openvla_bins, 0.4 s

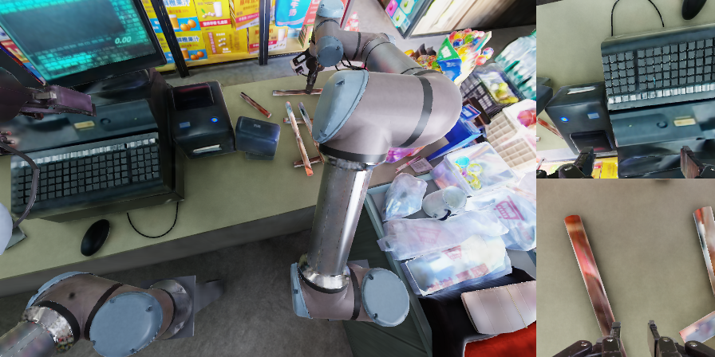R 171 -381 927, -5 39 92, -24 89 -39, 30. L -369 -123 403, -6 -10 99, -100 6 -6, 87. Camera 761, 4 -39 -92

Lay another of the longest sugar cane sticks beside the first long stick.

132 203 97 124 164 213 133 128 128 128 128 128 128 254
